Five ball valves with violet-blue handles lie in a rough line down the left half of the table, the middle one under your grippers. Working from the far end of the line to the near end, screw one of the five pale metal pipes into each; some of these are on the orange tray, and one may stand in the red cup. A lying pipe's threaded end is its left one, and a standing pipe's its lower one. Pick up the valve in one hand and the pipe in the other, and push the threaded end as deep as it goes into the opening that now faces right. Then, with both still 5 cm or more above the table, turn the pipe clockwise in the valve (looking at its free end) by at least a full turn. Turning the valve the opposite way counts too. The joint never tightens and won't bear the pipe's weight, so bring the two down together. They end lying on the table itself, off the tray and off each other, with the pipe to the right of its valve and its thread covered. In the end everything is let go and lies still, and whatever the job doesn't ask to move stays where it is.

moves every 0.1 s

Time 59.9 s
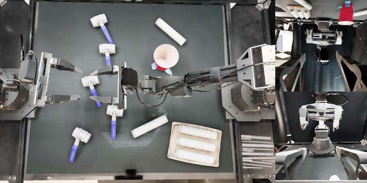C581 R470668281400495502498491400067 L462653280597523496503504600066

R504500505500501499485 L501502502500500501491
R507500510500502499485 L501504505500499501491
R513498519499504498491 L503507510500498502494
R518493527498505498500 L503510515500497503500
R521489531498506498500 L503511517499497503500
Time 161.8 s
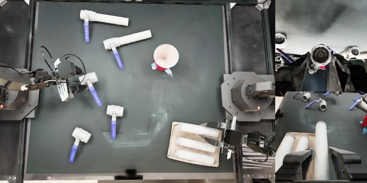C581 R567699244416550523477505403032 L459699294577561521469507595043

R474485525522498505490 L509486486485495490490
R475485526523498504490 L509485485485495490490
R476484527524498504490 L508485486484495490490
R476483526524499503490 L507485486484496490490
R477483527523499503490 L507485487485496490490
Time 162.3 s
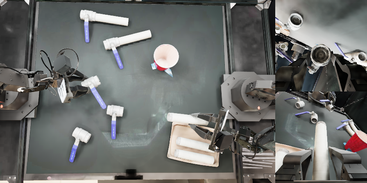C581 R556690253413535534479536409032 L462693289584553514462538584043

R477483527523499503490 L506486487485496491490
R478482525524499503490 L504486487484497491490
R479481526524499503490 L503487488484497491490
R480481525524499503490 L503487489484497491490
R481481524524498503490 L502488489484496492490
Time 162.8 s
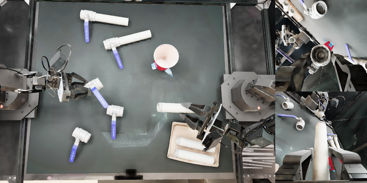C581 R545680263410515542478567429032 L465686284591541508464567565043

R482481523524498503490 L501488489484497492490
R483480523524499503490 L501487489483497491490
R484480521524499503490 L501487491483497491490
R485480519524498502490 L501487491484498491490
R486480518523498502490 L501487492483498491490
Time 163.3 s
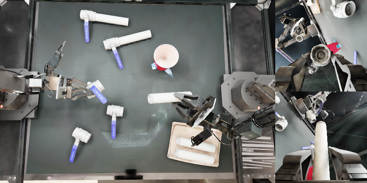C581 R536670270409496542476587457032 L467679280596528504473588540043

R486480516523498503490 L501487492483498491490
R488481515523499503490 L501487493483499491490
R489481513524499502490 L501488494483499492490
R490481512524499502490 L500488496483498492490
R490481511523499502490 L500488496483498493490
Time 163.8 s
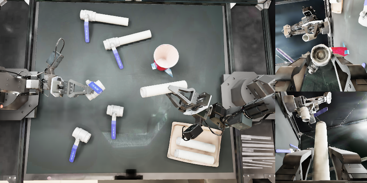C581 R530662274409479536473595487032 L468672278599514502486598514043

R491482510523499502490 L500489496483499493490
R492483509522499502490 L501490498482499493490
R493483508522499503490 L501488499482499492490
R493483507522499503490 L501488500483499492490
R494484507522500503490 L501487500483499492490
